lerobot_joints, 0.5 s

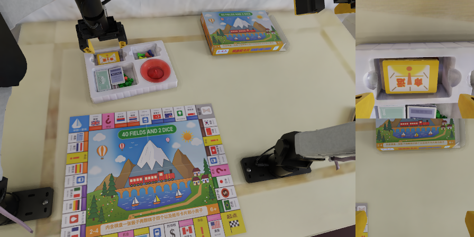R joints -14 77 97 -83 -5 -12, 277 -403 301, 46 -2 -89, -1 -100 2, 94. L joints -30 138 128 -73 -1 -37, 432 104 74, 12 -4 -99, 13 -99 5, 79. Camera -78 6 558, 43 -16 -89, -16 -98 10
{"right_j1.pos": -13.7, "right_j2.pos": 77.3, "right_j3.pos": 97.2, "right_j4.pos": -83.0, "right_j5.pos": -4.7, "right_j6.pos": -11.7, "right_grip.pos": 100, "left_j1.pos": -30.2, "left_j2.pos": 137.8, "left_j3.pos": 128.0, "left_j4.pos": -73.3, "left_j5.pos": -1.2, "left_j6.pos": -37.3, "left_grip.pos": 84}

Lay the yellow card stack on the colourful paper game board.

{"right_j1.pos": -13.7, "right_j2.pos": 77.3, "right_j3.pos": 97.2, "right_j4.pos": -83.0, "right_j5.pos": -4.7, "right_j6.pos": -11.7, "right_grip.pos": 100, "left_j1.pos": -30.5, "left_j2.pos": 138.7, "left_j3.pos": 129.4, "left_j4.pos": -73.5, "left_j5.pos": -1.9, "left_j6.pos": -37.5, "left_grip.pos": 83}
